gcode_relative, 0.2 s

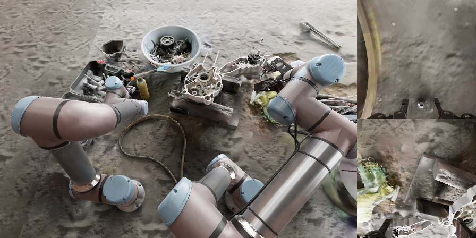R 373 -325 419, 49 2 -87, -3 100 1, 88. L 505 340 18, 10 -10 -99, 71 70 0, 36. Camera -112 14 1028, 49 3 -87, 3 -100 -1

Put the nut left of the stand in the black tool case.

T2 G91 G1 X-0.4 Y0.2 Z0.7 A0.0 B0.0 C0.0 S36.2
